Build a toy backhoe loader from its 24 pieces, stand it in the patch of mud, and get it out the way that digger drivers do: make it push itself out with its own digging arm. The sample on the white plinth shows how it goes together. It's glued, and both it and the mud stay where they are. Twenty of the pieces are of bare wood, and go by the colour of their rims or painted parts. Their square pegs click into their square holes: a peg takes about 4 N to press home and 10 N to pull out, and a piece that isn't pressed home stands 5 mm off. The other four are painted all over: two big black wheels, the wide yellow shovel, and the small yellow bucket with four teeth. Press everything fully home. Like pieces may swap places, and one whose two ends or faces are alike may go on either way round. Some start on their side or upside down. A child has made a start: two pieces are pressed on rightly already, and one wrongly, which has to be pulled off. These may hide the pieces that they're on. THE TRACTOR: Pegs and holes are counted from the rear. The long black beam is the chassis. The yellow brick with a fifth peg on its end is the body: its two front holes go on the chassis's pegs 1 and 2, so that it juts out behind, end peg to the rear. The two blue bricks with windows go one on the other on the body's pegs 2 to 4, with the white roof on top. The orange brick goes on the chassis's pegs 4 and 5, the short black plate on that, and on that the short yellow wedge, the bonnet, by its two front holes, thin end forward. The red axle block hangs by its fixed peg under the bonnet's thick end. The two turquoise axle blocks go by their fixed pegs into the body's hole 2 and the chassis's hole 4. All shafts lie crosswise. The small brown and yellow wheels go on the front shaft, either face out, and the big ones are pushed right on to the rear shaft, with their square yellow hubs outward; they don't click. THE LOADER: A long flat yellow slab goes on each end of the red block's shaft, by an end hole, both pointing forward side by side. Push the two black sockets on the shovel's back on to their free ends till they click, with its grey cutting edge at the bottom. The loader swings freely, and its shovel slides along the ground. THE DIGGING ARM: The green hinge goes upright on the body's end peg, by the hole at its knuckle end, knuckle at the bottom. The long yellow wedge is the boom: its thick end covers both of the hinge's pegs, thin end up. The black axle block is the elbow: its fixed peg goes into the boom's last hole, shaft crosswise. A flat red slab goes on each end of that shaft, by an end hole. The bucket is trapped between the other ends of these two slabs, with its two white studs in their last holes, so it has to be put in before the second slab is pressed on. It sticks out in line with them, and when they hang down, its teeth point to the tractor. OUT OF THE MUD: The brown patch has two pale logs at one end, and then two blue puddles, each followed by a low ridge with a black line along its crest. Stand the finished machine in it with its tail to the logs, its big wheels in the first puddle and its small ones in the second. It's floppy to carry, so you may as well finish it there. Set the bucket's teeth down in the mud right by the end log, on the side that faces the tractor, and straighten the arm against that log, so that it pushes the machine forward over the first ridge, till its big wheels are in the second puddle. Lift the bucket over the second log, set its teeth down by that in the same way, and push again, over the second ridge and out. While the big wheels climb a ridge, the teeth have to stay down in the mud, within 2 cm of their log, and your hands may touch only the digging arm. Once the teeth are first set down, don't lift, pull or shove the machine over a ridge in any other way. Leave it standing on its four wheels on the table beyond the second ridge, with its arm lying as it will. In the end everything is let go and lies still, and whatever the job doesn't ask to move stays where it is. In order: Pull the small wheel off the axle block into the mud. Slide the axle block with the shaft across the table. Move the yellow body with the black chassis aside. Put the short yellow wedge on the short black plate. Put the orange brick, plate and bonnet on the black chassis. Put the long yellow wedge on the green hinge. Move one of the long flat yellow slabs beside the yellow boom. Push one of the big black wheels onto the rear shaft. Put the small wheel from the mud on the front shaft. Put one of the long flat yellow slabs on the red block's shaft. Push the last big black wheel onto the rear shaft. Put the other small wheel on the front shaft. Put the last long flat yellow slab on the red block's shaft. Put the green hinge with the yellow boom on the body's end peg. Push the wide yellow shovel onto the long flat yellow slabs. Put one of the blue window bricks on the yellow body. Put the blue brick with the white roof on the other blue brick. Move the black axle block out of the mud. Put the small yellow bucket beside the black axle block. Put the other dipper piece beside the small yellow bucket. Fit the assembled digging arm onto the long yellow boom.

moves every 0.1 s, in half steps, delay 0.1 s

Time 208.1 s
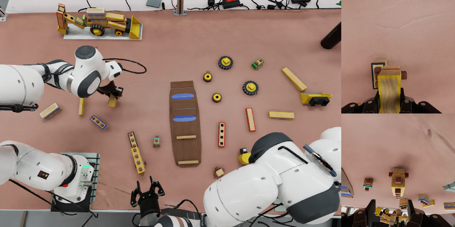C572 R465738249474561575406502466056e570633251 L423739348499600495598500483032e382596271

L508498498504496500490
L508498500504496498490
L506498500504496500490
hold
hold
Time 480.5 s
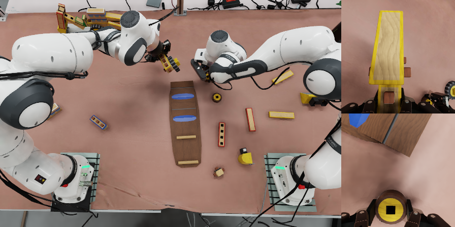C572 R547766387501600500452500588052e614629320 L487722393526594520583467546032e402609298

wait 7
R500482498
R500466498
R490438492492502508490
R482412486484502514490
R470398474474504522490
R464392468466502530490
R472416474470500526490
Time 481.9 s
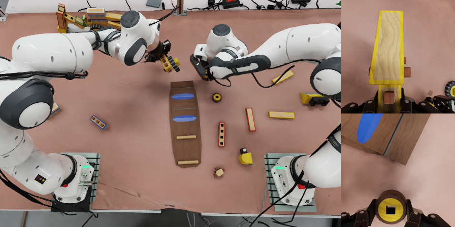C572 R543759386496600497454501589052e617626319 L487722393526594520583467546032e402609298

R468422472468498528490 L504494488
R460422468464498532490 L508490476500496500490
R462436472470498528490 L508490474
R456428474468498532490 L516480454500494500490
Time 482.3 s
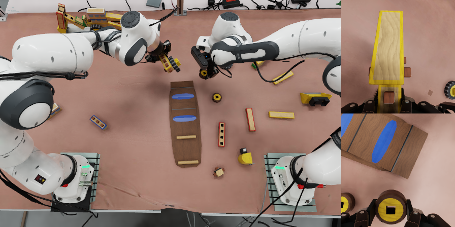C572 R539748382484597483455508589052e622624319 L487722393526594520582467547032e402609298

R448422469464498536490 L517470436502492498490
R454436476470498532490 L511472440502494500490
R452434480470498532490 L509468428502492498490
R452434480470498534490 L507464420502490498490
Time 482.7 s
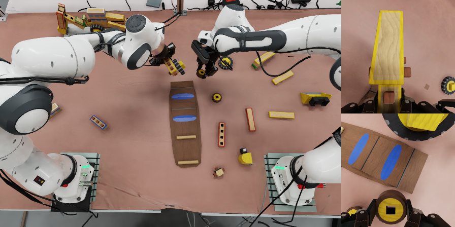C572 R533738378472591470456515588052e626624320 L493720386526594521580467550032e403608295

R448432477468498536490 L505464418502490496490
R446426477466498538490 L507462410502490496490
R446422477466498540490 L507460406504488494490
R448422479468498538490 L505462410504488494490
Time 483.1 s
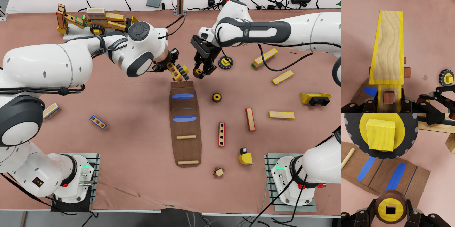C572 R528731374462583459455521587052e629626322 L496715375526594522577466554032e401604288

R448418481468500540490 L505460410504488494490
R446416479468500542490 L503460408504488492490
R448416481468500540490 L503460414504488492490
R450414482468500540490 L501460412504490490490
